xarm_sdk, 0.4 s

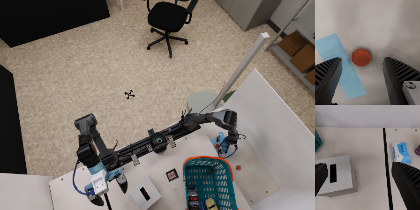R 210 -274 491, 78 4 -62, 4 -100 -1, 93. L 213 467 36, -1 -2 -100, 94 -34 0, 59. Camera 247 -72 1352, -38 18 -91, 43 90 0
right.set_servo_cartesian([209.7, -273.9, 490.8, -179.2, -51.5, 1.7])
right.set_gripper_position(850)
left.set_servo_cartesian([212.8, 467.1, 35.5, -179.8, 1.1, 70.2])
left.set_gripper_position(533)

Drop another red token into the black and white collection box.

right.set_servo_cartesian([209.8, -274.2, 490.9, -179.3, -51.5, 1.7])
left.set_servo_cartesian([212.6, 466.4, 19.3, -180.0, 1.2, 70.0])
left.set_gripper_position(541)
